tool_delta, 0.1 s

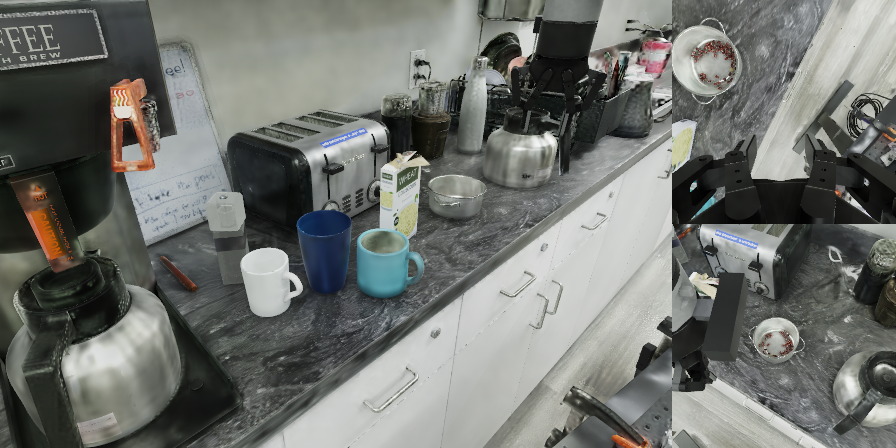R 341 209 691, -1 100 2, 93 2 -37, 45. Camera 438, -2 49 87, 100 3 0

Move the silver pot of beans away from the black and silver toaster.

R546447579499498516500
